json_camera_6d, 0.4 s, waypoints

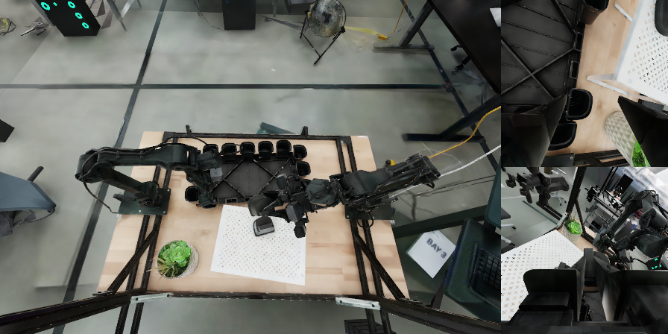R 55 133 620, -87 30 38, -34 -94 -3, 11. L -146 107 811, 33 63 70, 19 68 -70, 79. Camera 941, 0 -43 -90
{"right": {"position": [0.055, 0.133, 0.620], "rotation": [-0.345, 0.155, -0.926, -0.340, -0.940, -0.031], "gripper": 0.011}, "left": {"position": [-0.146, 0.107, 0.811], "rotation": [0.926, -0.362, -0.105, 0.187, 0.684, -0.705], "gripper": 0.079}}

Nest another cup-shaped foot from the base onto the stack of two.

{"right": {"position": [0.055, 0.158, 0.605], "rotation": [-0.591, -0.212, -0.778, -0.248, -0.870, 0.426], "gripper": 0.000}, "left": {"position": [-0.176, 0.134, 0.846], "rotation": [0.995, -0.087, -0.037, 0.063, 0.904, -0.424], "gripper": 0.079}}
